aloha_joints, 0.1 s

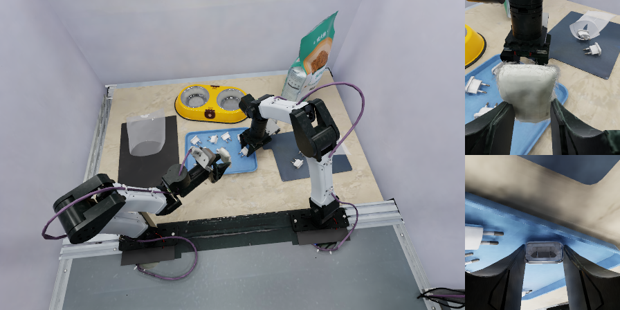R joints 28 119 83 -54 -6 88, 312 -83 19, -5 9 -99, -87 -50 0, 39. L joints -55 76 11 65 -1 0, 212 15 140, 60 -80 -2, -80 -60 0, 34. Camera -190 12 889, 49 -3 -87, -10 -99 -2
[-0.955, 1.332, 0.193, 1.132, -0.026, 0.005, 0.40, 0.493, 2.070, 1.447, -0.947, -0.103, 1.528, 0.45]

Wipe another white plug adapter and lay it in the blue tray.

[-0.955, 1.332, 0.193, 1.132, -0.026, 0.005, 0.00, 0.493, 2.071, 1.450, -0.951, -0.098, 1.519, 0.00]
